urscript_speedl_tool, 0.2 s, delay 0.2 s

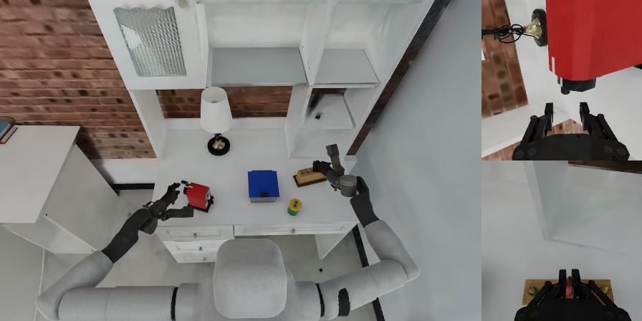R 371 1052 718, -22 54 81, 96 0 27, 7. L -275 1059 576, 27 50 83, -15 87 -48, 34. Camera 1195, 1 82 57, 100 -1 0

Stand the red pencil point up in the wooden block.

speedl(in_tool([-0.020, 0.001, 0.014, 0.00, 0.00, 0.00]), a=5) # right
rq_move(255) # right
speedl(in_tool([0.000, 0.000, 0.000, 0.00, 0.00, 0.00]), a=5) # left
rq_move(130) # left
